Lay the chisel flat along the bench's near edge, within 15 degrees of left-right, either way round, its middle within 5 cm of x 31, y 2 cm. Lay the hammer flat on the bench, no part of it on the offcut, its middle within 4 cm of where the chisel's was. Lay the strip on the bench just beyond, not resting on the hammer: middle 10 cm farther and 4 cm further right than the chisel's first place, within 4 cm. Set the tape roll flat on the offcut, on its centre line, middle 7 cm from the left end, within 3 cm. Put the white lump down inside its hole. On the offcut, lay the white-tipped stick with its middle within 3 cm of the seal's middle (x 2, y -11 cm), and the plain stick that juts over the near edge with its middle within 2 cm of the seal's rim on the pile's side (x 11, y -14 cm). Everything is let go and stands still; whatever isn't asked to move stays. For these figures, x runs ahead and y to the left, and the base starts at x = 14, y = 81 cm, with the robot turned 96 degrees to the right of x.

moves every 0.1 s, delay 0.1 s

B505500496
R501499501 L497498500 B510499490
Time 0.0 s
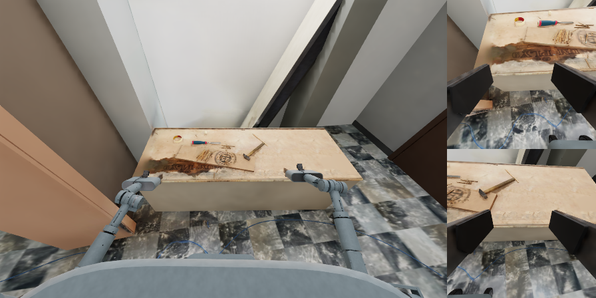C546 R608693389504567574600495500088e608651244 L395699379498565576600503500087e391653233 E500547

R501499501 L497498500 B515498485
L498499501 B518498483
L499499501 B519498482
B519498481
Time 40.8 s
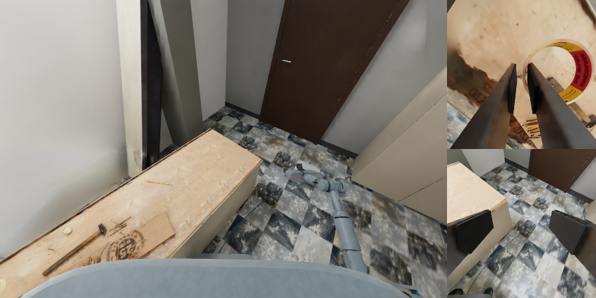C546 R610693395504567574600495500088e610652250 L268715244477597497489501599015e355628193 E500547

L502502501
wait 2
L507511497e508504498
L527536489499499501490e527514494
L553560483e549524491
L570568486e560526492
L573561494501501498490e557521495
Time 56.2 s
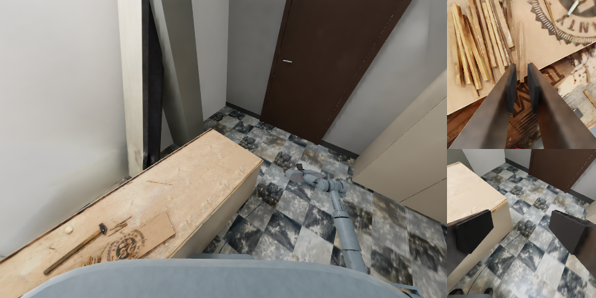C546 R610693395504567574600495500088e610652250 L350748263493592538599501516015e388626168 E500547

L500503500
L500502500
L500500500
hold
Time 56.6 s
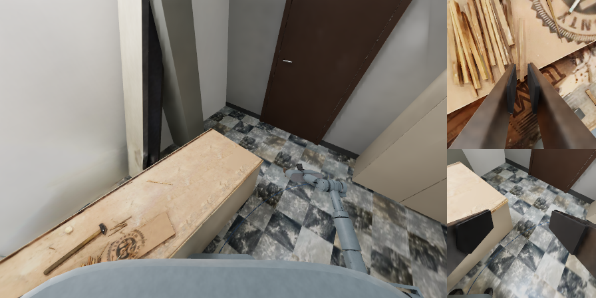C546 R610693395504567574600495500088e610652250 L350748262493592538599501516015e388626168 E500547

L500500500
L500499500
L500498500
hold
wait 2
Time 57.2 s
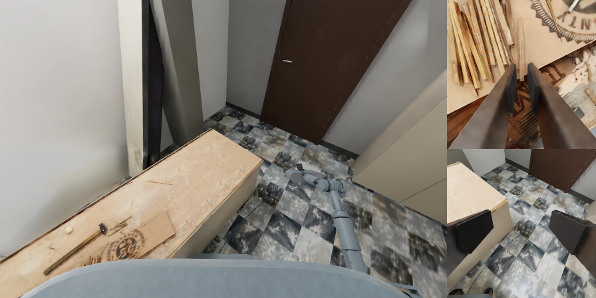C546 R610693395504567574600495500088e610652250 L350748262493592538599501516015e388626168 E500547

L501500499500500500490
L500500500500500500490
hold
hold
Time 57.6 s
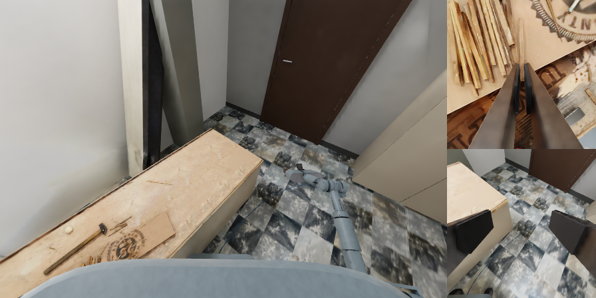C546 R610693395504567574600495500088e610652250 L350748262493592538599501516005e388626168 E500547

L501487500
L501474499
L499470507500492500506
L499470513500484500500
L501470520501487500500
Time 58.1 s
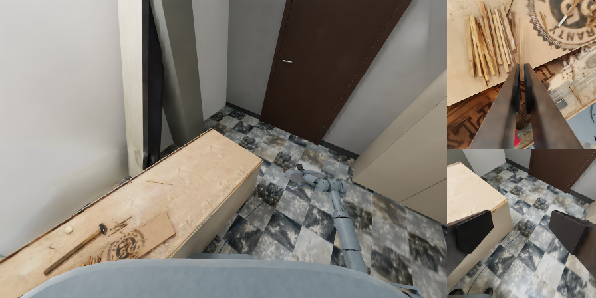C546 R610693395504567574600495500088e610652250 L351739263491593536597500524005e393625166 E500547

L501469523501492500500
L500481515501497500500
L499495505
hold
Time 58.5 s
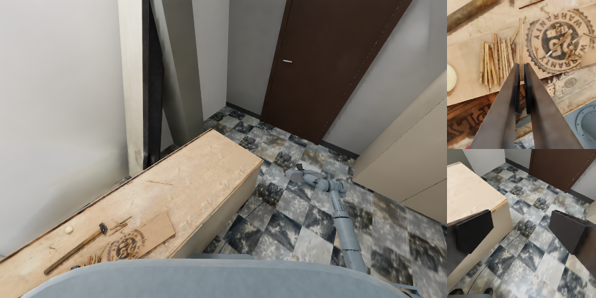C546 R610693395504567574600495500088e610652250 L351729271487592537594500533005e402629170 E500547

hold
hold
L500512505e500506507
L500537516e499519523
L501554525e497527534
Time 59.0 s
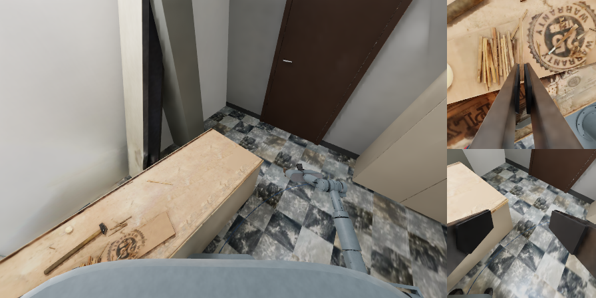C546 R610693395504567574600495500088e610652250 L351734271487593536594500534005e402630172 E500547

L502543521e497522530
L501516511e499509513
L501503503
hold
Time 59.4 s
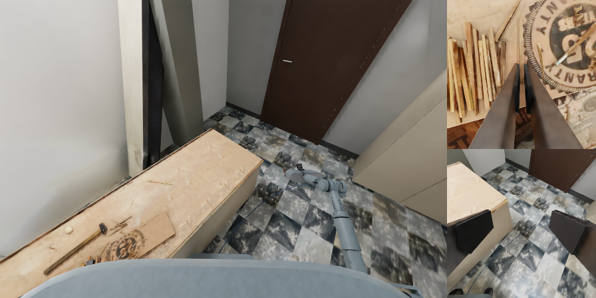C546 R610693395504567574600495500088e610652250 L351747279487592537594499534005e401638181 E500547

hold
hold
L499500501500500500540
L500499500500500500540
L500482500500500500531
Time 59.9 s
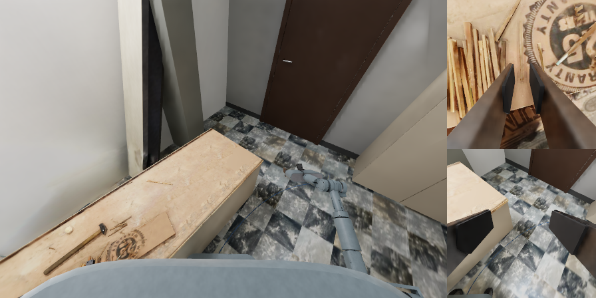C546 R610693395504567574600495500088e610652250 L351747279487592536594500534031e401638181 E500547

L500465500500500500510
L492455505500495500500
L485450509499491499500
L477451514498487499500
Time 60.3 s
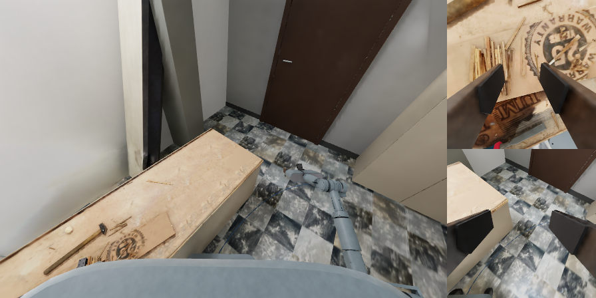C546 R610693395504567574600495500088e610652250 L350732279487593534593500538052e401637179 E500547

L470455519498484499500
L463460524498482498500
L459466528499482498500
L475479519500491500500
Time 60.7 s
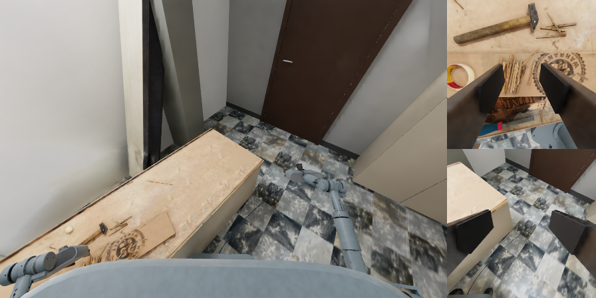C546 R610693395504567574600495500088e610652249 L337715286482595525580499560052e397642190 E500547

L493492508
L500500500
hold
hold
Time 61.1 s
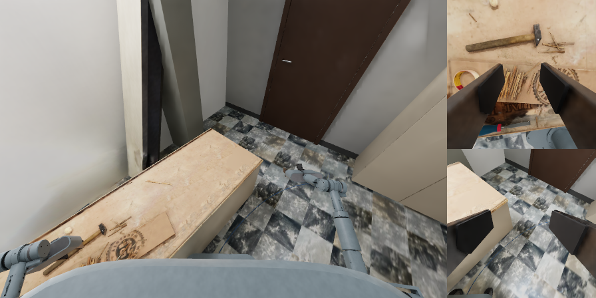C546 R610693395504567574600495500088e610652250 L332710290480595525577499564052e393645197 E500547

hold
L499502501e499501501
L496507506e495502506
L493514513500500499500e490504513
L489520521500500498500e484506521
L484524526e480506527
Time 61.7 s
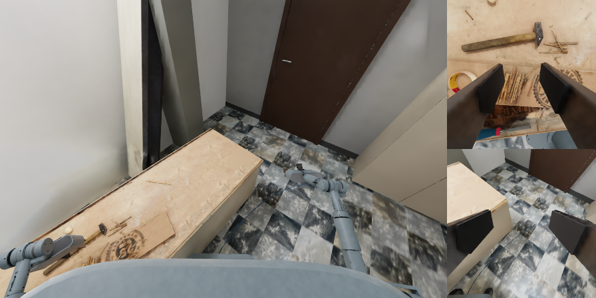C546 R610693395504567574600495500088e610652250 L330716293481595524576499564052e390646200 E500547

L480526529499500499500e477506531
L476527531499499498500e474505536
L471527534499498498500e471503539
L466526533499498499500e470500541
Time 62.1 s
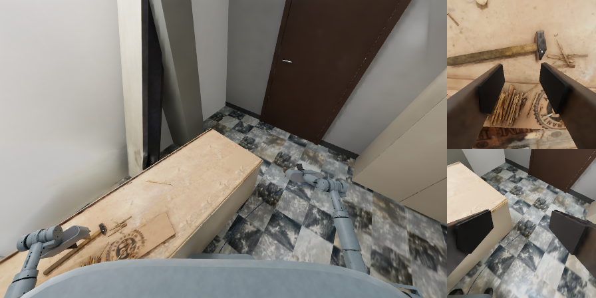C546 R610693395504567574600495500088e610652250 L320729307484596522576498565052e379648216 E500547

L462522533499497500500e470497543
L460519529499495500500e470494543
L457516525499495500500e470490542
L455512522499495500500e471487542
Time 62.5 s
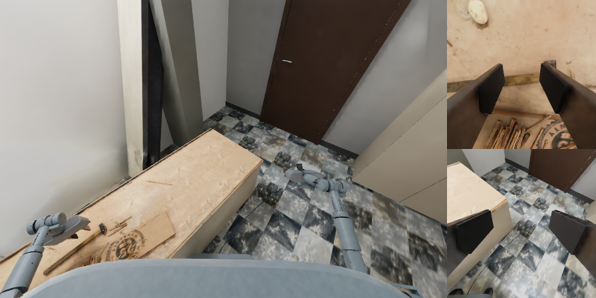C546 R610693395504567574600495500088e610652250 L306738318483596520572498569052e368647231 E500547

L454506519499494500500e472485540
L455502514500493501500e474483536
L458499510500493501500e477483530
L461498505499493501500e478482528
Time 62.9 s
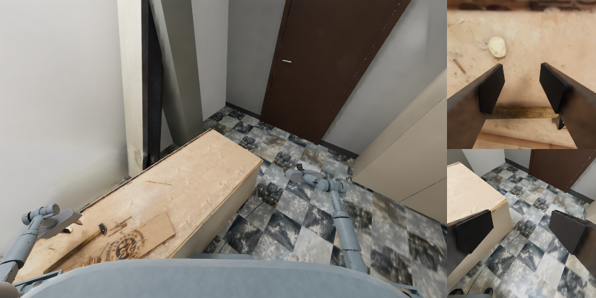C546 R610693395504567574600495500088e610652250 L287741324481597517565499576052e357641247 E500547

L467497501500494501500e483484522
L473495500500495500500e486486517
L481496500500496500500e489489514
L489497501e495494507
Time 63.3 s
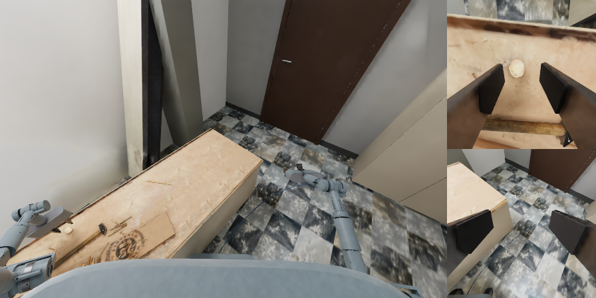C546 R610693395504567574600495500088e610652250 L274740325478596515558500581052e350635256 E500547

L496499500e498497503
hold
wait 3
L500504500e500498504
L500515501e499495512
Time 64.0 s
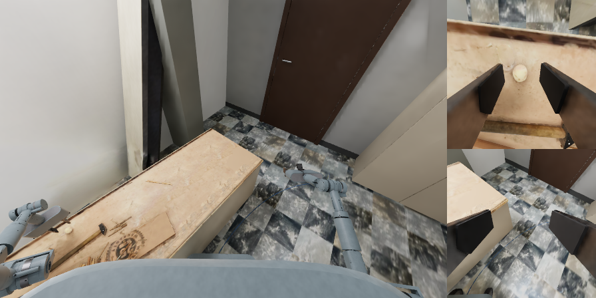C546 R610693395504567574600495500088e610652250 L272740325478596515558500582052e349633258 E500547

L501524500500499499500e498492520
L501527497e497490523
L501522497e498490521
L500513496500499501500e499494513
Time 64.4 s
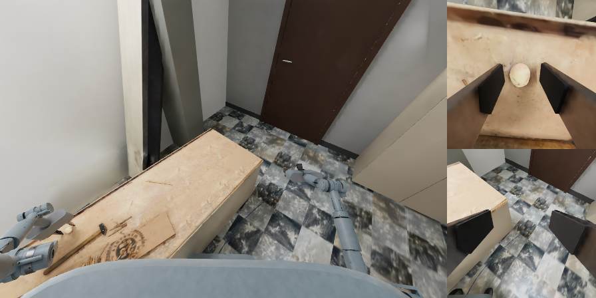C546 R610693395504567574600495500088e610652250 L272750324479596515557500582052e349630265 E500547

L500505499e500498505
hold
hold
hold
